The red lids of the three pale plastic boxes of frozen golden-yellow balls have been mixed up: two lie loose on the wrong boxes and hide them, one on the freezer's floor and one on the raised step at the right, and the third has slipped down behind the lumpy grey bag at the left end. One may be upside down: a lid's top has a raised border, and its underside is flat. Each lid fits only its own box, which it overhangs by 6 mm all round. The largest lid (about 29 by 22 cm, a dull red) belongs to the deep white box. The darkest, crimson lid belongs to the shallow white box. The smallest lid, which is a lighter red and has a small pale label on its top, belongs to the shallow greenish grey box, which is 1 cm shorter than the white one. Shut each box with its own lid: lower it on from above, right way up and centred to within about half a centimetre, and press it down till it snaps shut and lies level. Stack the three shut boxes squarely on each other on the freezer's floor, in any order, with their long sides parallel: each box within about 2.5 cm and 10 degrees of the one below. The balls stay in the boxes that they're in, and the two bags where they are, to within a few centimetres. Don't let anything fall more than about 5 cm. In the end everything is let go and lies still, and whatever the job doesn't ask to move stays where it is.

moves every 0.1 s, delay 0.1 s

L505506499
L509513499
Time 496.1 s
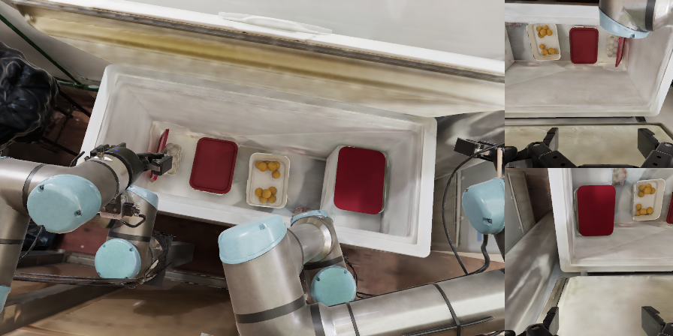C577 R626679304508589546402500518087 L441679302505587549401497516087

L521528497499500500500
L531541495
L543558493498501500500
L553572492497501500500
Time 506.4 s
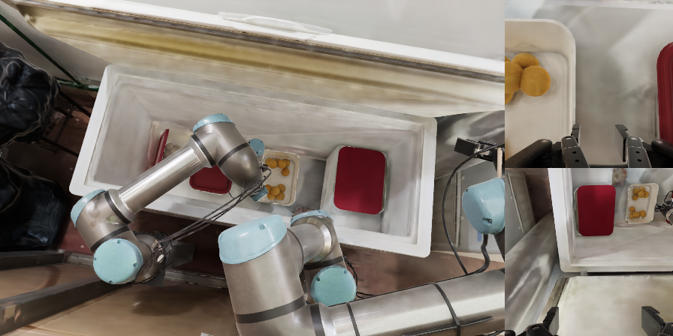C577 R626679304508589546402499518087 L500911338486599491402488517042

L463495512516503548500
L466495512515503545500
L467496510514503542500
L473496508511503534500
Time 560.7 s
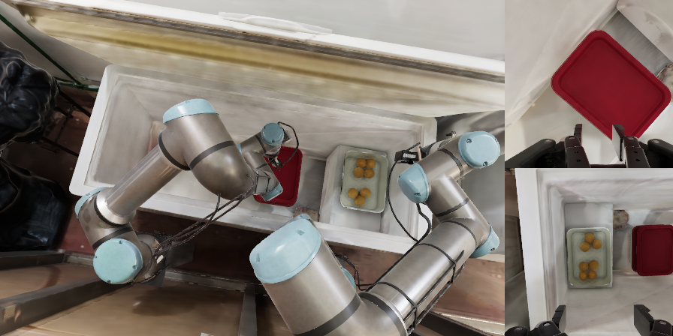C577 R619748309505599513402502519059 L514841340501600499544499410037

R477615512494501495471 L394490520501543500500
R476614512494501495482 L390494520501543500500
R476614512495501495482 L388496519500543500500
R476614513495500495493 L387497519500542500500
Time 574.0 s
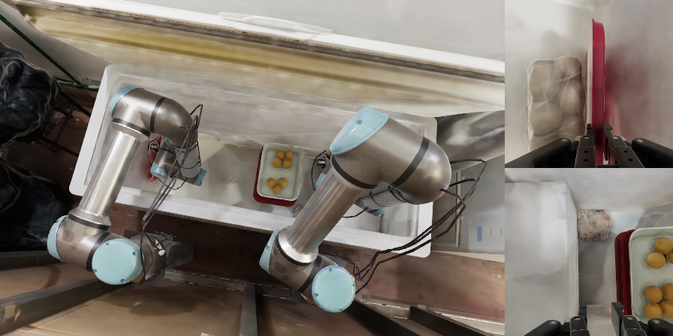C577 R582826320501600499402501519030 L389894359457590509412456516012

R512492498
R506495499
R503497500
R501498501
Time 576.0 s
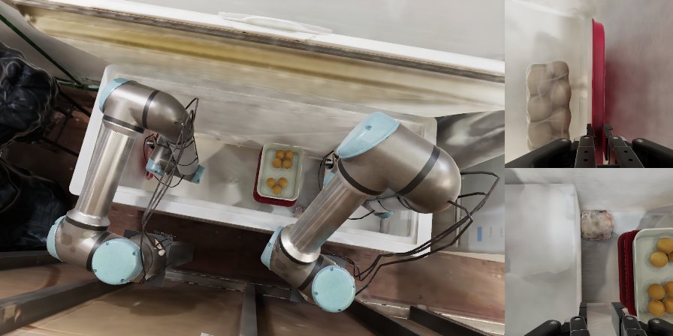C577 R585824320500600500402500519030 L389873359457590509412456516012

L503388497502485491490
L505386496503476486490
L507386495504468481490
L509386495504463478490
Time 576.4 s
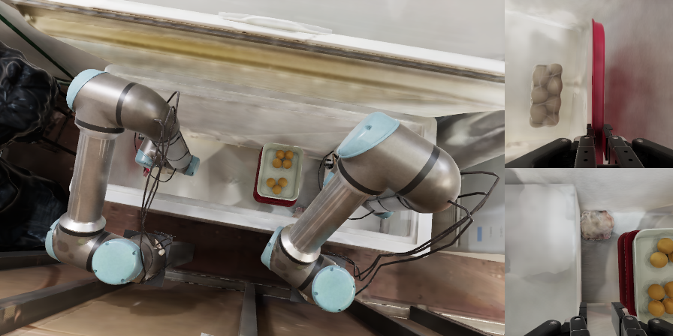C577 R585824320500600500402500519030 L390846359463593505407463503012

L514386494505460476490
L518387494505458475490
L532392492505454474490
L545397490506451473490
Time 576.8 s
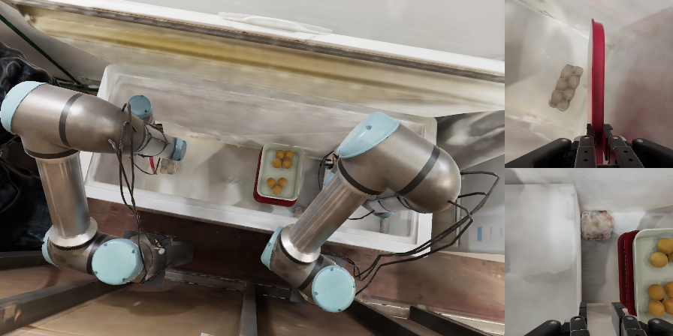C577 R585824320500600500402500519030 L395819358482598500406483470012

L563412487505448480490
L578426485504445486490
L592447483502446492490
L602464481501447496490
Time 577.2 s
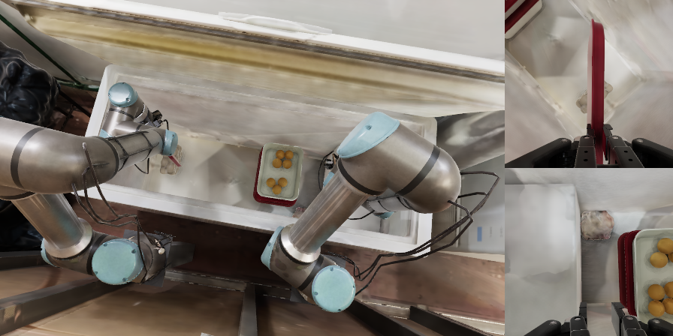C577 R585824320500600500402500519030 L410798355499600500427499432012

L607479480500450498490
L611488479500451499490
L612494479500453500490
L613497479500454500490
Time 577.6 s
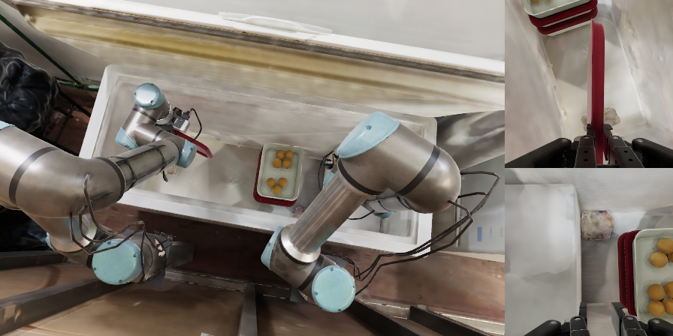C577 R585824320500600500402500519030 L436793350501600500461500408012

L613499479500454500490
L614499481500454500490
L614503480500453500490
L614506480500452500490
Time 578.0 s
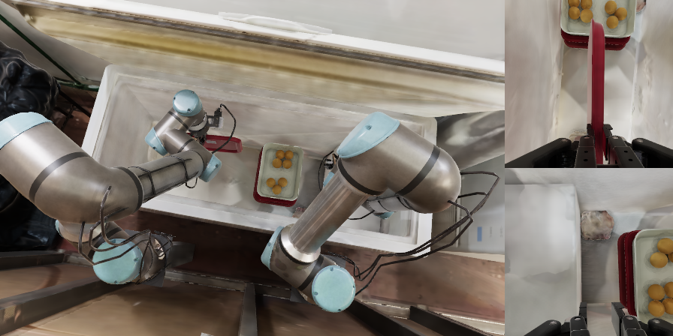C577 R585824320500600500402500519030 L464793344501600500499500400012

L608514481500452500490
L602522482499452500490
L585527485499457500490
L570530488499462500490
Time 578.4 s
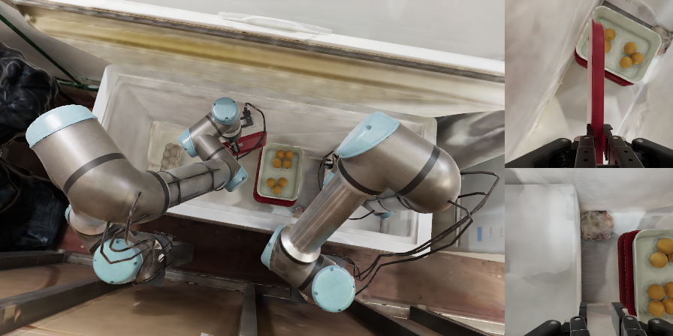C577 R585824320500600500402500519030 L489796339500600500538500408012

L552528491497470496490
L539525493495477492490
L533528494490478484490
L532532494486478477490
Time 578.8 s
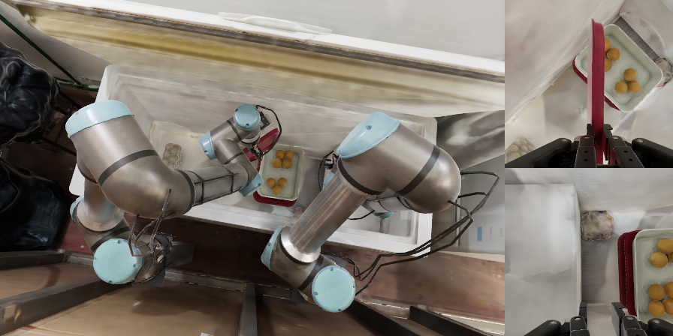C577 R585824320500600500402500519030 L501802337505600497559495420012

L532540495481475469490
L533547495478472464490
L529555496476470460490
L526561496475469458490
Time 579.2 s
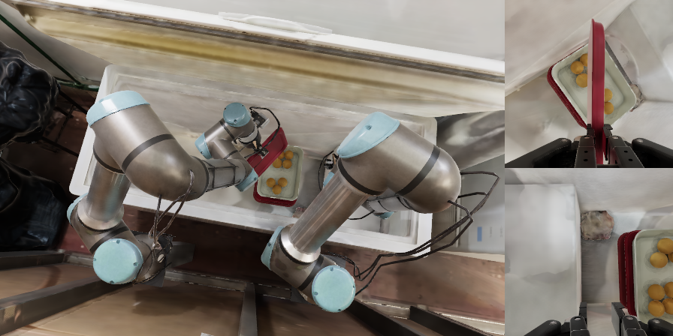C577 R585824320500600500402500519030 L510813335532594485570466437012

L521567497474469457490
L517571497474469457490
L512569497476471460490
L508566496478473463490
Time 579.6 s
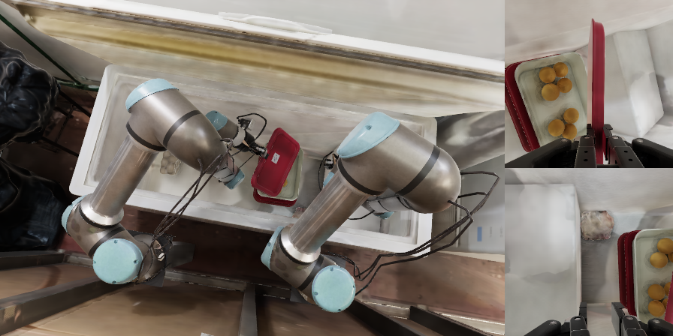C577 R585824320500600500402500519030 L517829335567572481564431467012

L503554496482479470490
L501543495486483476490
L498529496491489484490
L498518497494493491490
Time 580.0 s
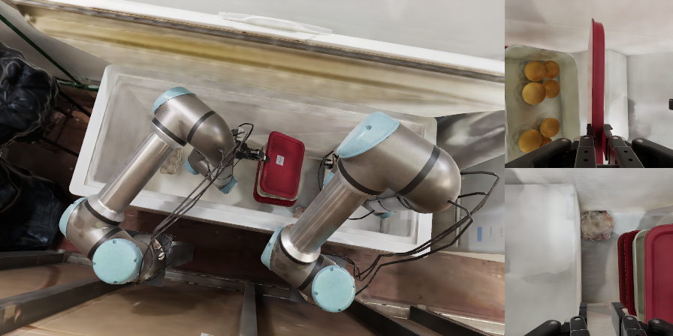C577 R585824320500600500402500519030 L518841334585550485549414489012

L498511498497497495490
L498506499498498498490
L498504500
L498502500
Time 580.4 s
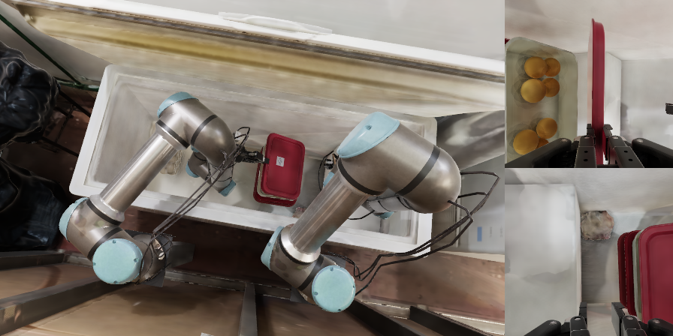C577 R585824320500600500402500519030 L518843334587547486546412493012

L499502501
hold
hold
hold
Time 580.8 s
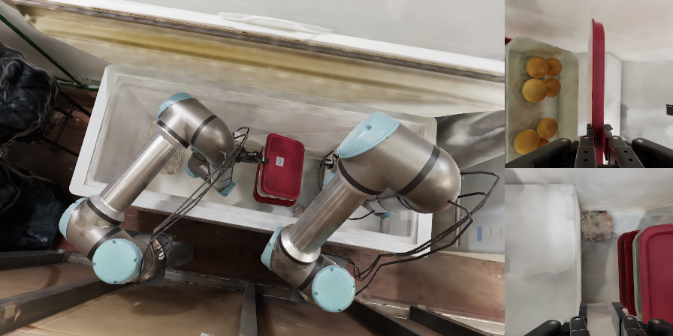C577 R585824320500600500402500519030 L518844334587547486546411493012

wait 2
L502506498
L504513497500501500490
L502521496
L500528496500502501490
L496532497501501504514
L493534498501501506505
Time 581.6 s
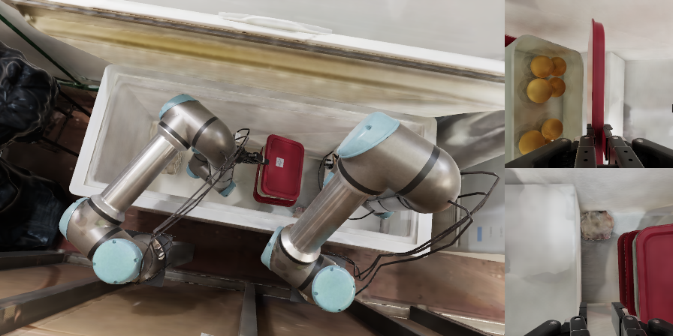C577 R585824320500600500402500519030 L518849334587547486546412493012

L492535499501501509510
L491537500501500511510
L491537500501500513511
L492537500502500514500
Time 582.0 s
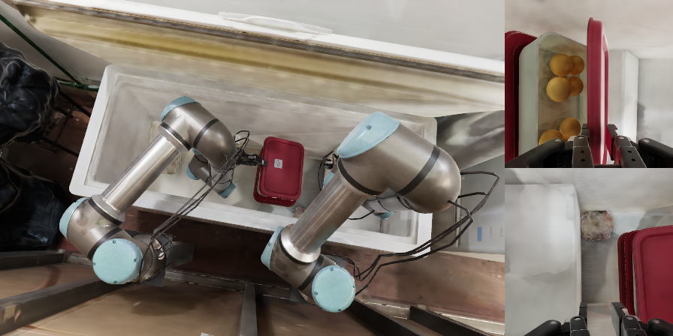C577 R585824320500600500402500519030 L516857334583554486553416492019

L493533500502500513507
L494530499502500512505
L495526499501501510505
L496523499501501509500
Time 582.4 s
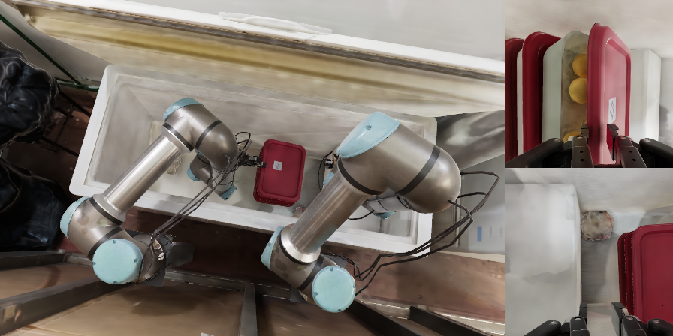C577 R585824320500600500402500519030 L514865334577562487562422490025

L497521499501501508506
L498519499501500508500
L499514499501500506517
L500510499500500504516
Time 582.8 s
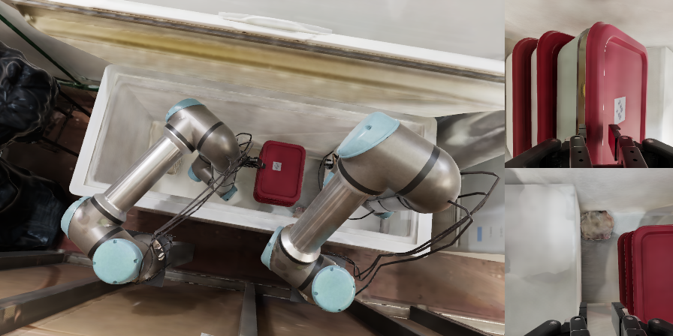C577 R585824320500600500402500519030 L513870334573568488567426489029

L500506499500500502515
L501503499500500501514
L501502499500500501507
hold
